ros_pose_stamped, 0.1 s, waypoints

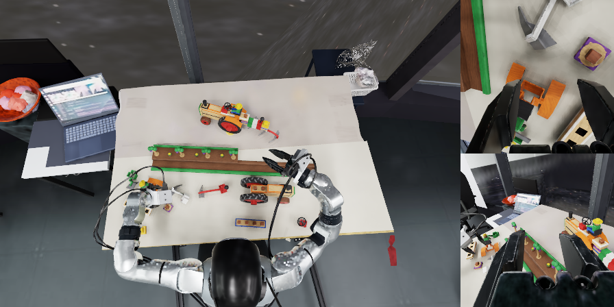R 345 -116 337, 61 79 -6, 78 -61 -14, 35. L 282 307 80, 28 -15 -95, -96 0 -29, 53. Camera 77 4 1031, 37 1 -93, -3 -100 -2
right_pose: {position: {x: 0.3451, y: -0.1156, z: 0.3367}, orientation: {x: -0.674, y: -0.273, z: -0.592, w: 0.347}}
right_gripper: {position: 0.0347}
left_pose: {position: {x: 0.2819, y: 0.3068, z: 0.0799}, orientation: {x: -0.692, y: 0.704, z: -0.153, w: 0.051}}
left_gripper: {position: 0.0530}

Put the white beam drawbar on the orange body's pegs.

right_pose: {position: {x: 0.3450, y: -0.1155, z: 0.3370}, orientation: {x: -0.677, y: -0.276, z: -0.588, w: 0.346}}
right_gripper: {position: 0.0339}
left_pose: {position: {x: 0.2595, y: 0.3455, z: 0.0788}, orientation: {x: -0.646, y: 0.754, z: -0.052, w: 0.105}}
left_gripper: {position: 0.0538}
